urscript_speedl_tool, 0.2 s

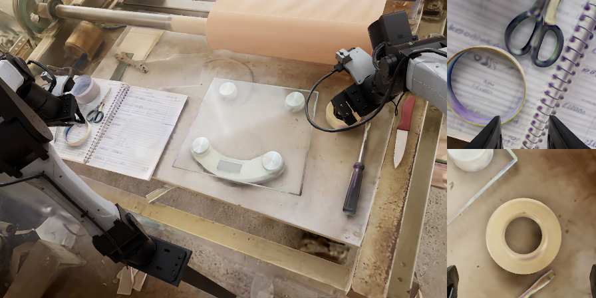R 163 606 462, -24 88 41, 86 -1 51, 98. L -566 594 525, -3 97 24, 100 2 5, 34. Camera 695, -20 83 52, 97 23 0

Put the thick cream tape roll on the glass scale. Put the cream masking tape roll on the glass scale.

speedl(in_tool([-0.005, 0.001, 0.001, 0.02, 0.00, -0.02]), a=5) # right
rq_move(0) # right
speedl(in_tool([0.003, 0.003, 0.001, 0.00, 0.02, 0.00]), a=5) # left
rq_move(170) # left
